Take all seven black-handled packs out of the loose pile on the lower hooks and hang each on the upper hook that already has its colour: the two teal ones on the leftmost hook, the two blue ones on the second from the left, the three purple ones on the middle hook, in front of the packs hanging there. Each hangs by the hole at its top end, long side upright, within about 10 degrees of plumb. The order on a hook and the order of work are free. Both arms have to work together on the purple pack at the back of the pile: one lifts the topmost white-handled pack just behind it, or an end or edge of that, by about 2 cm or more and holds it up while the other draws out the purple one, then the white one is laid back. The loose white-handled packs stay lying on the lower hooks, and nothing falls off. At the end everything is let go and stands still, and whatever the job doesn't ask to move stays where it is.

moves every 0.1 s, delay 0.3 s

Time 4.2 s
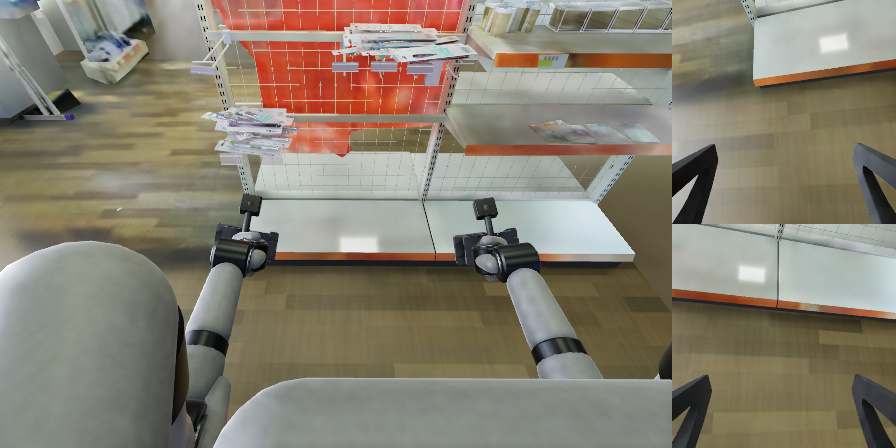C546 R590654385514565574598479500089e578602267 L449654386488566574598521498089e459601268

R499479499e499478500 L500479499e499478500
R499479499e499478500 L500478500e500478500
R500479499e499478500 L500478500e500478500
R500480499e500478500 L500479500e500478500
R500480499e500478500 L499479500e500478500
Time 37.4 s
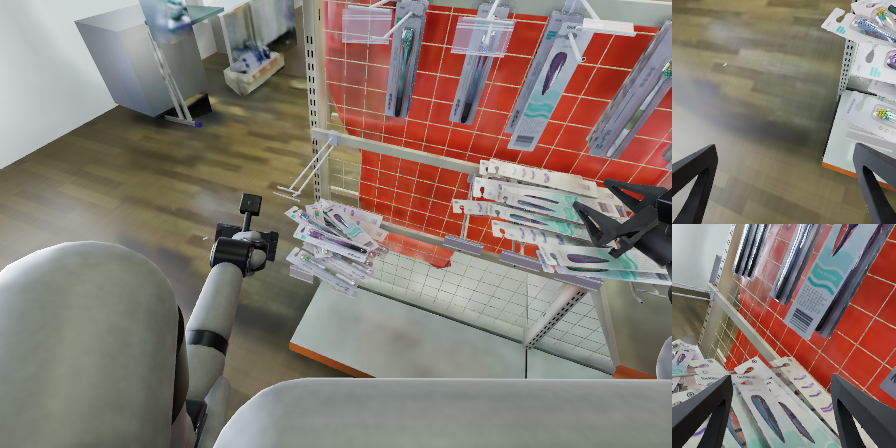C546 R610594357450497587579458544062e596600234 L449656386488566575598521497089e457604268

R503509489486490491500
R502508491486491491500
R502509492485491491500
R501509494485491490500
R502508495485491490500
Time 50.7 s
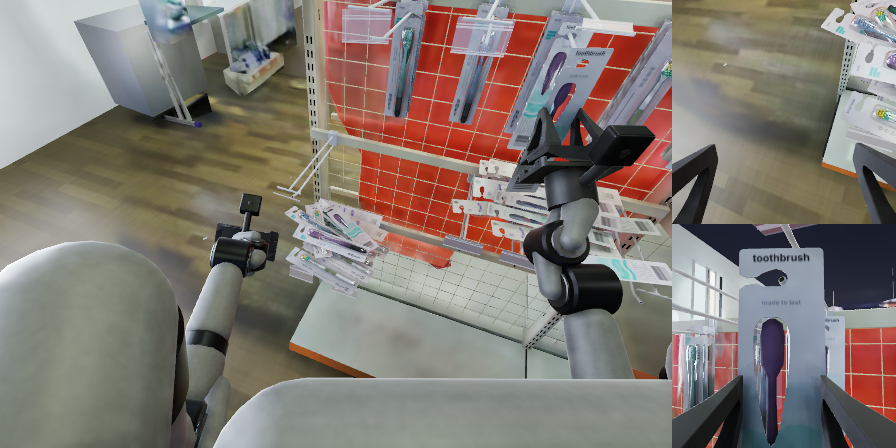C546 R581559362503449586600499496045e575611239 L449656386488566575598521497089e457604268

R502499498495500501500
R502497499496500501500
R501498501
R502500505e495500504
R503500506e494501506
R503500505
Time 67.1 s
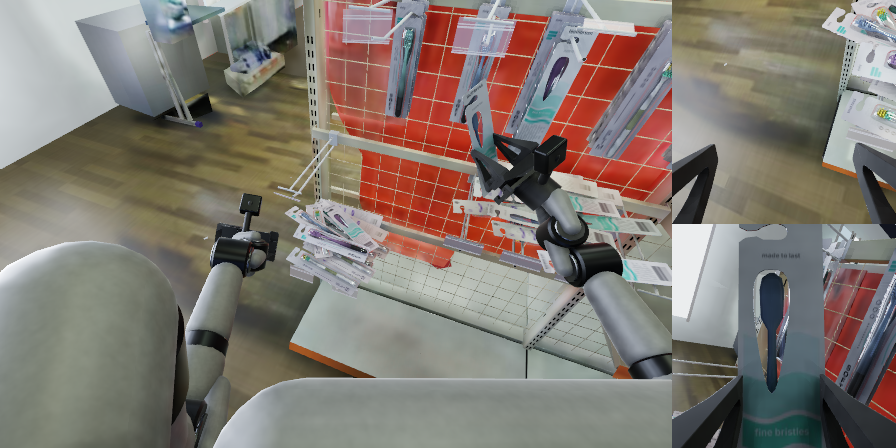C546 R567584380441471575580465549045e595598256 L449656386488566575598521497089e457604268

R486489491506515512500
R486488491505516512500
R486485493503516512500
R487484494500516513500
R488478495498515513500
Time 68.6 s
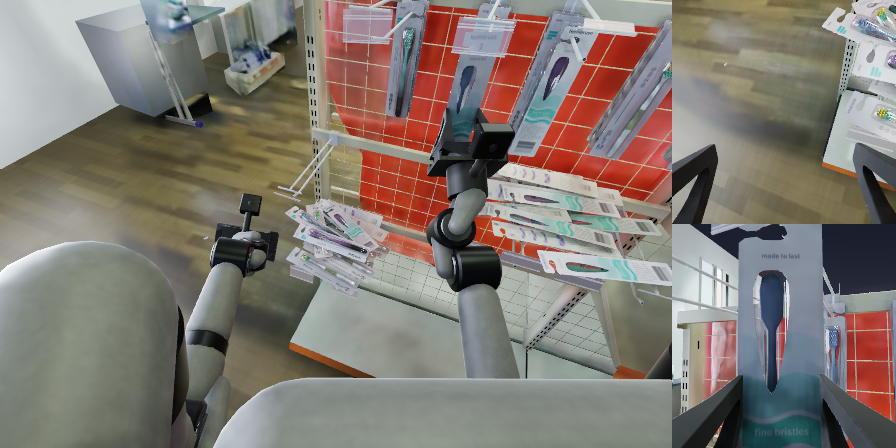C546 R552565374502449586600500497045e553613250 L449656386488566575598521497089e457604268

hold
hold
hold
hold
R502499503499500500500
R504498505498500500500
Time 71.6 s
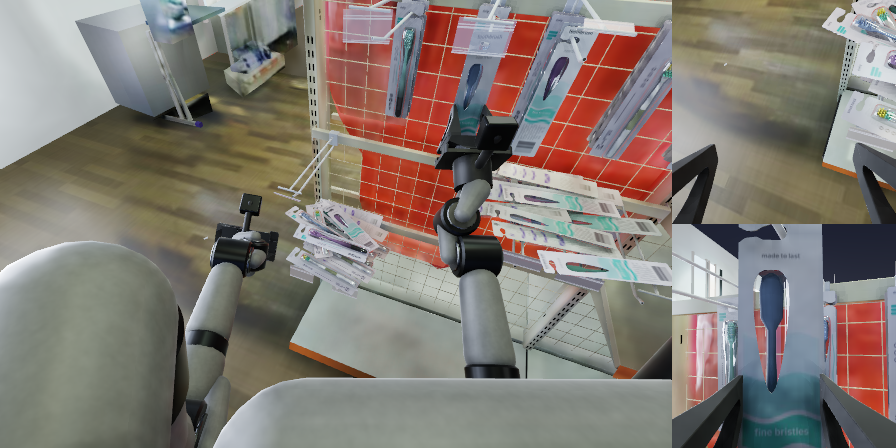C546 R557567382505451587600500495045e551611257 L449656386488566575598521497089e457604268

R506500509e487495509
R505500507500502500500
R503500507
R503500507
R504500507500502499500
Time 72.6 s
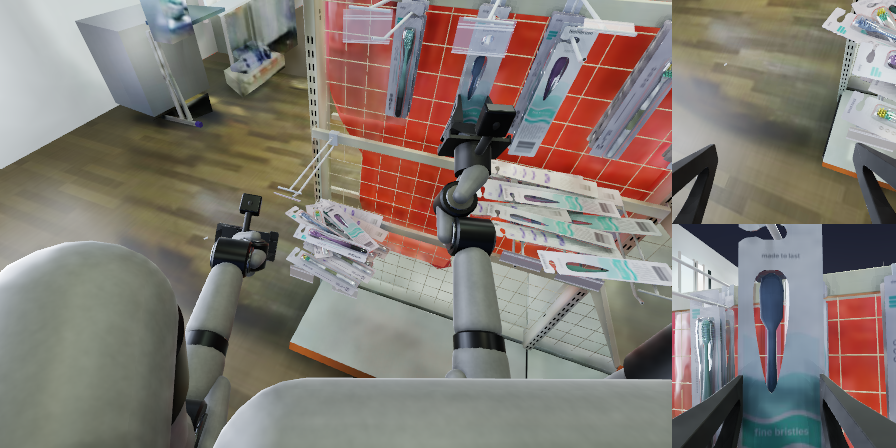C546 R561568391509451587600502490045e548608266 L449656386488566575598521497089e457604268

hold
hold
hold
hold
hold
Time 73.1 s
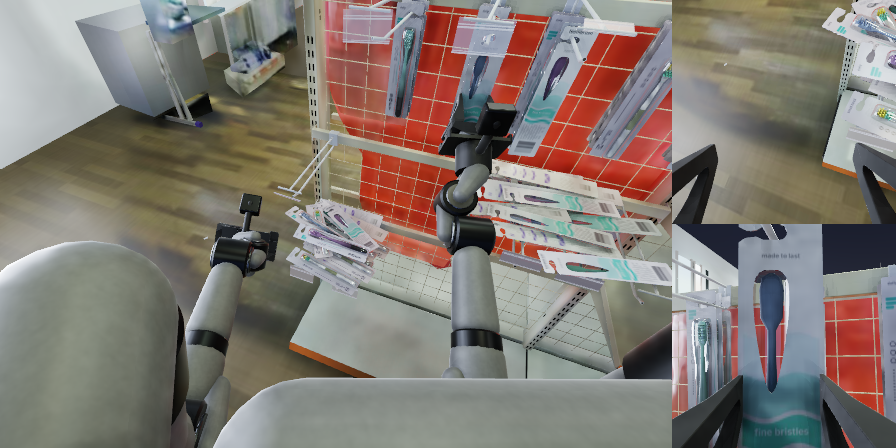C546 R562568391510451586599502489045e547608266 L449656386488566575598521497089e457604268

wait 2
R500499500500500500517
R500498500500500500517
R500498500500500500511
R500499501
hold
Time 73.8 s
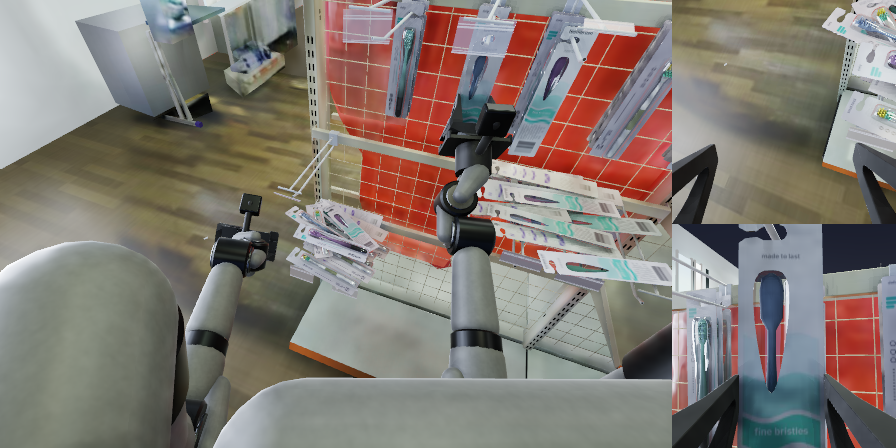C546 R562568391510451586599501489050e546608266 L449656386488566575598521497089e457604268

hold
hold
R497503486505495498500
R493508472510491496500
R496514476506493497500
R507513492500492493500
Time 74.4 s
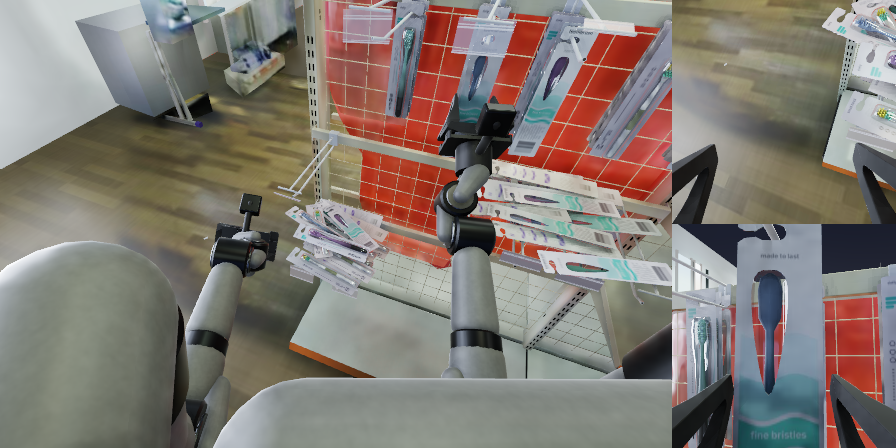C546 R561567390509449586600501490061e547608266 L449656386488566575598521497089e457604268

R513505500498488489500
R518503501497488486500
R512507501495487486500
R512510500493487487500
R512512499492488487500
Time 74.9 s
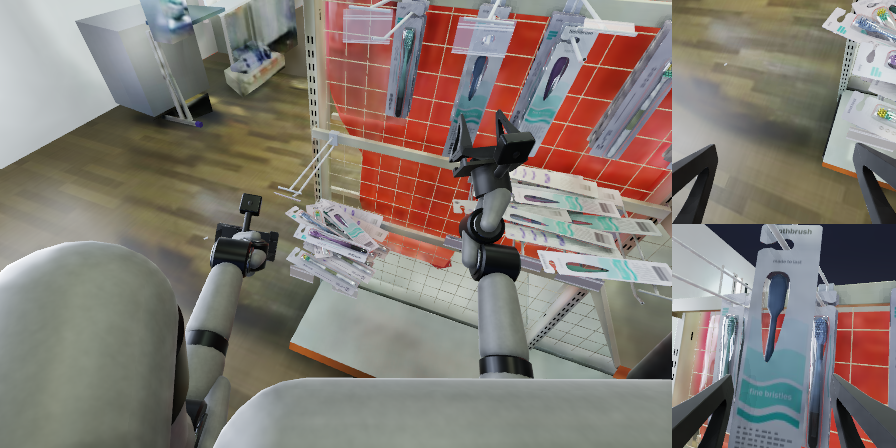C546 R564572384487445583599488507061e556611260 L449656386488566575598521497089e457604268

R509515498490488488500
R508515498489489488500
R506516497488489489500
R506516496487490490500
R506517495486491490500
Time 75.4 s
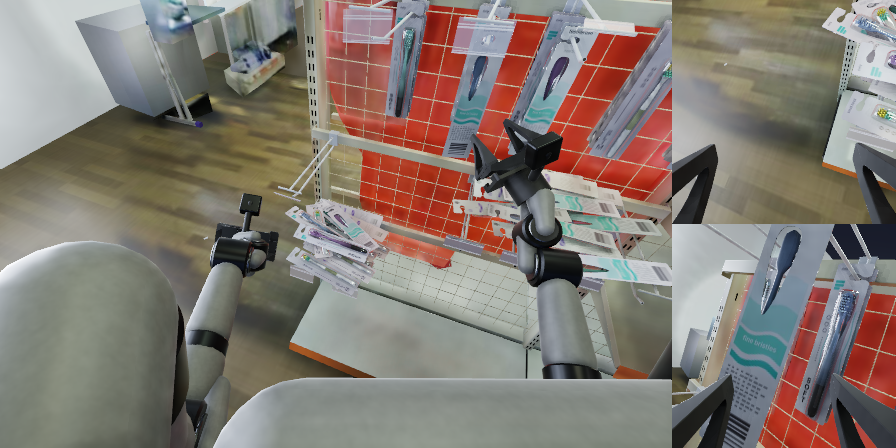C546 R570579383458463583590468531061e572609257 L449656386488566575598521497089e457604268

R506517495485491490500
R506519495484492491500
R506518496485493492500
R507516496485493492500
R509516497484493492500
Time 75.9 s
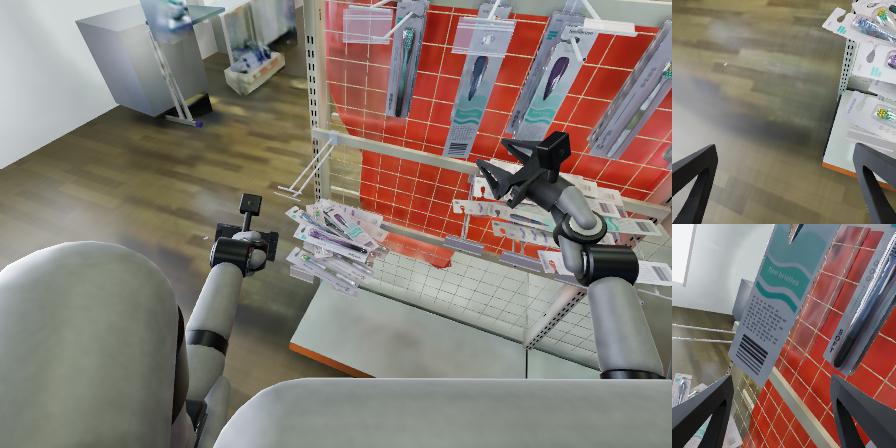C546 R573590381441494580576464553061e584606254 L449656386488566575598521497089e457604268

R512515497484493491500
R513514498484493491500
R517516498484495491500
R518515498484495490500
R519514498484495490500
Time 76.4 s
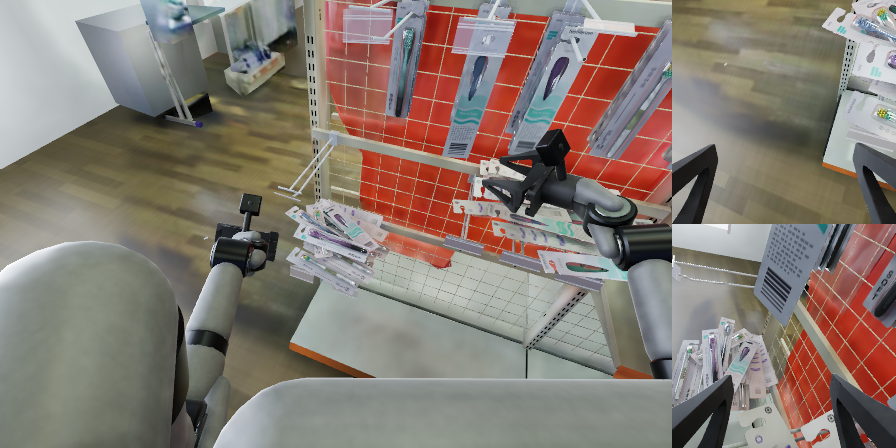C546 R577600379432525569563471572061e595599255 L449656386488566575598521497089e457604268

R520513498484495489500
R522512497484496489500
R523511496484496488500
R524509495484496488500
R524507494484497489500
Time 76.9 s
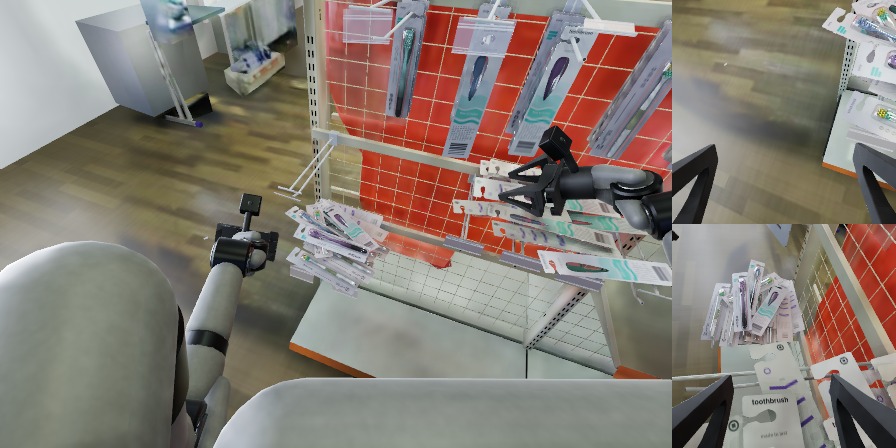C546 R586608377433553552552483584061e606588261 L449656386488566575598521497089e457604268

R517502497491499493500
R514501495492499494500
R513505492489498493500
R515507491489499493500
R510498497495500496500
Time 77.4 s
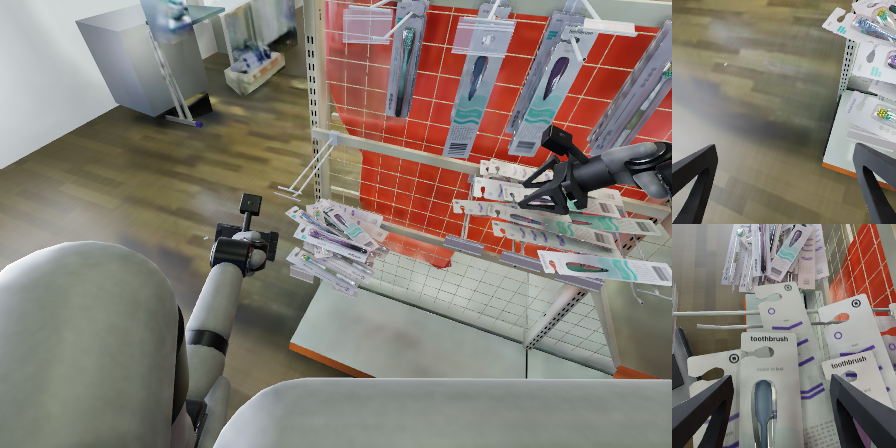C546 R595612375441573534545495589061e612576268 L449656386488566575598521497089e457604268

R508499497495500497500e507481504
R507503494493500497500e507480504
R509501494494500497500
R509497496495500496500
R508499494495500496500
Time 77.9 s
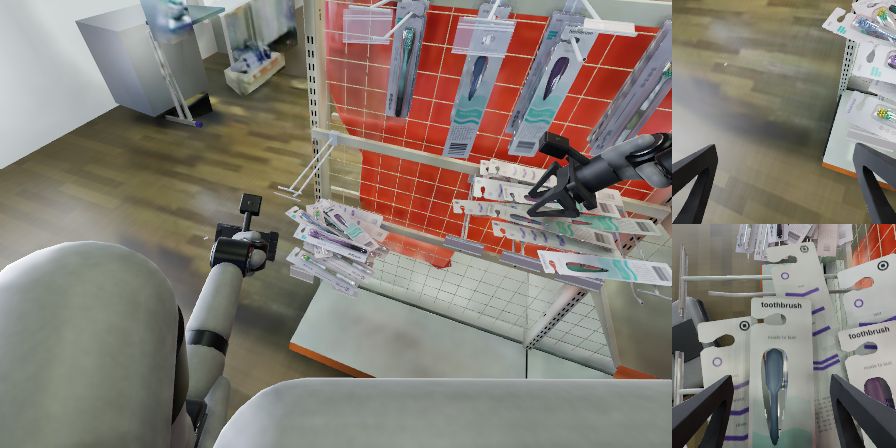C546 R598616371447582520541504591061e614570270 L449656386488566575598521497089e457604268

R507502493494500497500
R507502495496501498500e504484503
R504500498e504486502
R505496501
R504496501
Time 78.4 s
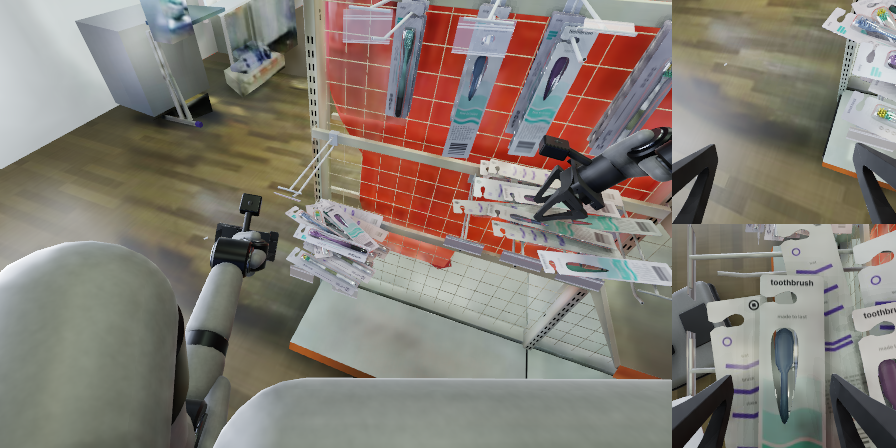C546 R601616369450586514541509591061e615565272 L449656386488566575598521497089e457604268

R502498501
R502498500
R502498500
hold
hold
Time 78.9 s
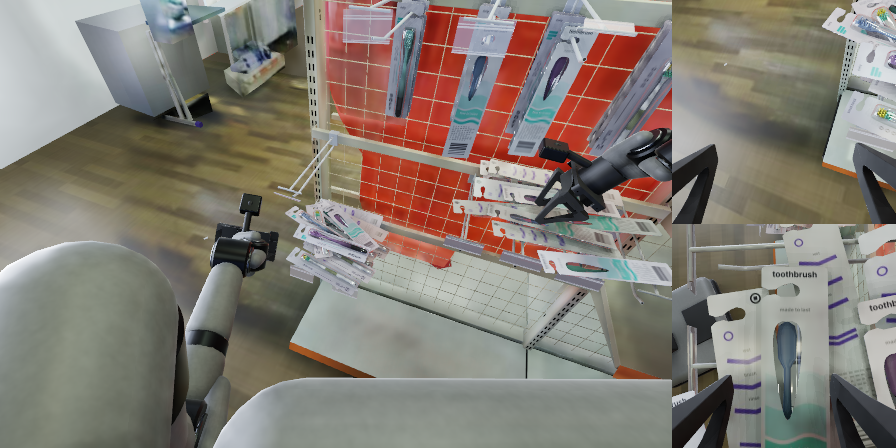C546 R601617368451586512541511591061e616562272 L449656386488566575598521497089e457604268

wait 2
R497504507
R494507512
R492506510
R492507504
R498509500e499497503
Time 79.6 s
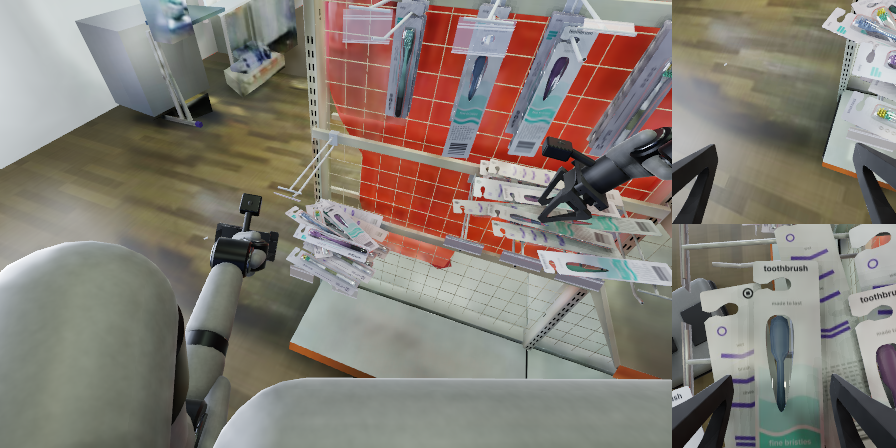C546 R603617369452587513543511590061e616562273 L449656386488566575598521497089e457604268

R498510499e499496502
R497507499
R500505500
R499505500
R499507499
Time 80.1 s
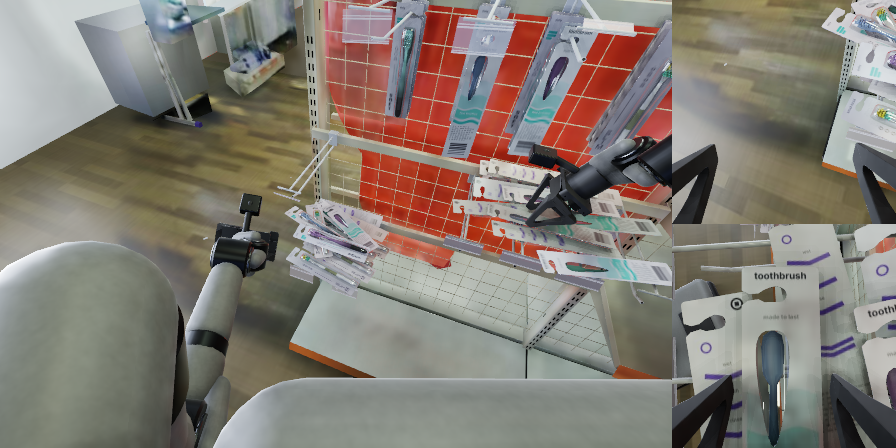C546 R600622371451586512542511590061e614563276 L449656386488566575598521497089e457604268

R499507499
R498505499
R497503499
R497502500
R497502500
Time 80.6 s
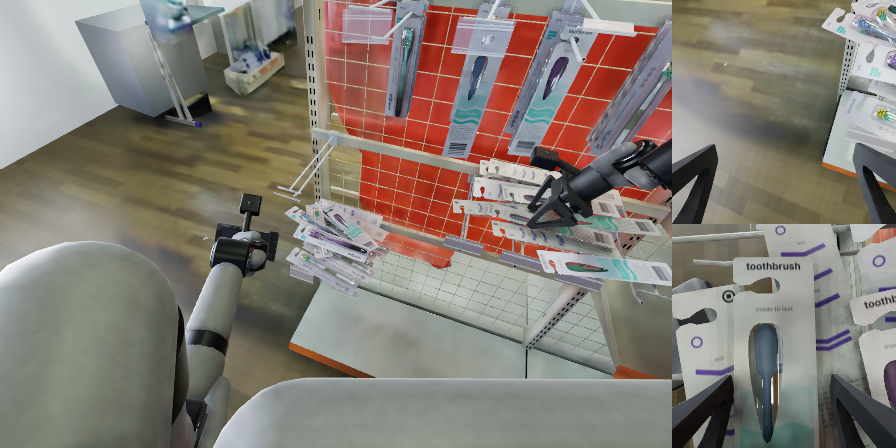C546 R601623371452587513543510590061e614563276 L449656386488566575598521497089e457604268

R498501500
hold
hold
hold
hold
hold
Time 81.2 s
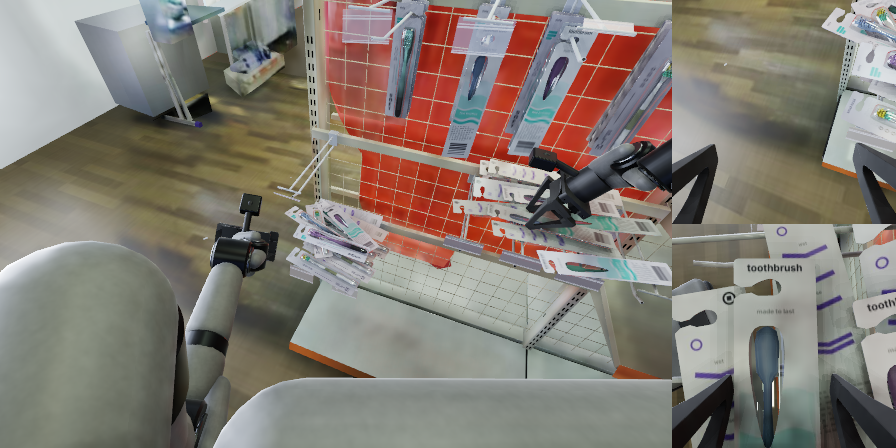C546 R601624371451586513542510590061e613564276 L449656386488566575598521497089e457604268

hold
R500500500
R500501500
hold
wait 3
R500499500500500501479
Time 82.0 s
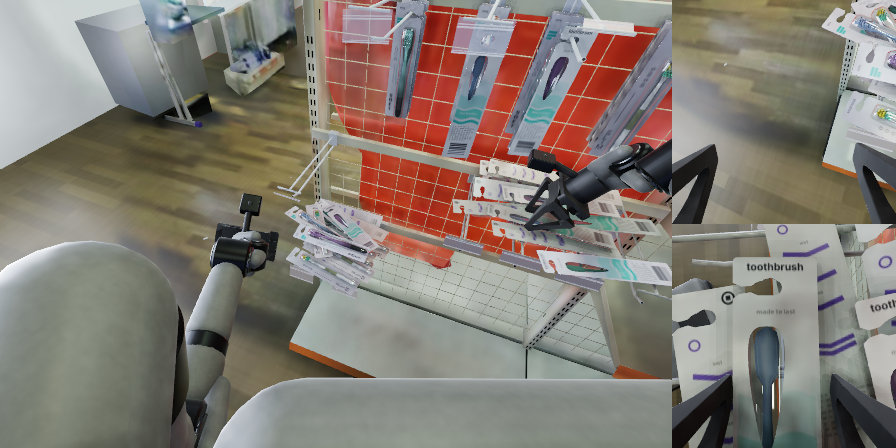C546 R601625371451586513542510590061e613564276 L449656386488566575598521497089e457604268

R500499500500500501479
R499500499499500501489
R499499499499500500495
R500498500500500500495
R500498500500500500495
R500498500500500500505
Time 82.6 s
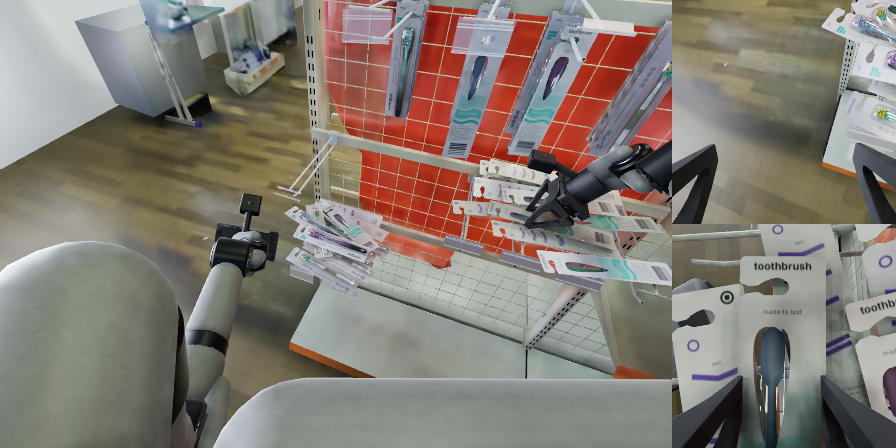C546 R601625371451586513542511590046e613564276 L449656386488566575598521497089e457604268

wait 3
R499493498501500502500
R498487496502501504500
R499480496
R502475497
R502481499
R501490501
